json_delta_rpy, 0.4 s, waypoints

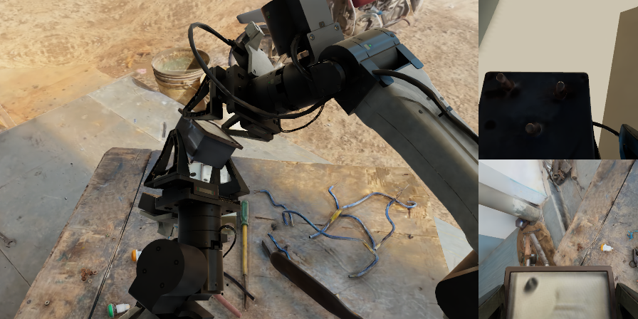R 335 86 399, 34 76 -56, 34 -65 -68, 77. L 294 103 379, 90 -1 44, -32 67 67, 88. Camera -117 72 737, 73 -5 -68, -6 -100 0

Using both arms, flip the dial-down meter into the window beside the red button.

{"right": {"position": {"x": -1.0, "y": -3.7, "z": 9.1}, "rotation": {"roll": 1.3, "pitch": -0.5, "yaw": -0.5}, "grip": 0.37}, "left": {"position": {"x": -35.9, "y": 20.6, "z": -43.7}, "rotation": {"roll": 4.0, "pitch": 1.7, "yaw": 0.1}, "grip": 0.91}}
